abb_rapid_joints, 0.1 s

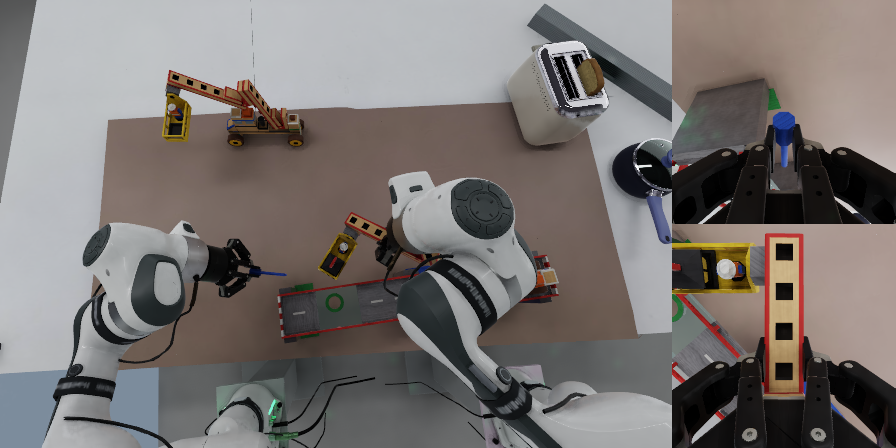R joints -60 -15 93 -99 19 109 -24, 443 20 276, 9 13 -99, 83 -56 0, 32. L joints 0 -23 1 -141 -29 109 -66, 394 332 166, -8 -48 -88, 99 -15 -1, 17. Camera 324 140 934, 23 -2 -97, -5 -100 1
T_ROB_R: MoveAbsJ [-60.0,-15.4,93.2,-99.4,19.5,108.9,-24.5], vmax, fine, tool0;
T_ROB_R: g_MoveTo 32.0;
T_ROB_L: MoveAbsJ [-0.4,-22.5,1.2,-141.1,-28.9,108.7,-65.6], vmax, fine, tool0;
T_ROB_L: g_MoveTo 17.1;

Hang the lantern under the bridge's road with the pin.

T_ROB_R: MoveAbsJ [-69.1,-19.2,99.2,-95.4,21.1,104.7,-20.8], vmax, fine, tool0;
T_ROB_R: g_MoveTo 0.0;
T_ROB_L: MoveAbsJ [-1.5,-31.0,-0.7,-143.7,-31.0,105.6,-72.3], vmax, fine, tool0;
T_ROB_L: g_MoveTo 0.5;
